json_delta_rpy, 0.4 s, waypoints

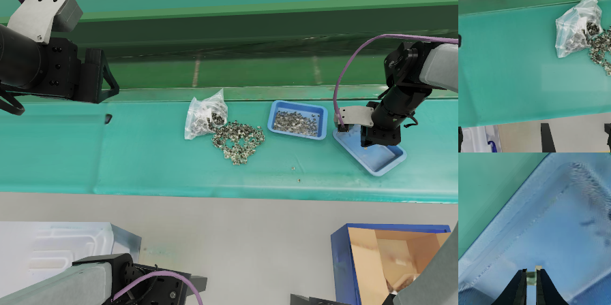R 400 -253 39, -1 1 -100, 99 -14 -1, 6. L 271 281 317, 48 3 -88, 1 -100 -2, 90. Camera 57 0 559, 46 14 -88, 16 -98 -8

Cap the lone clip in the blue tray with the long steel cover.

{"right": {"position": {"x": 4.5, "y": -10.3, "z": -0.3}, "rotation": {"roll": -0.6, "pitch": -0.3, "yaw": 0.3}, "grip": 0.03}, "left": {"position": {"x": -0.1, "y": 0.0, "z": 0.0}}}
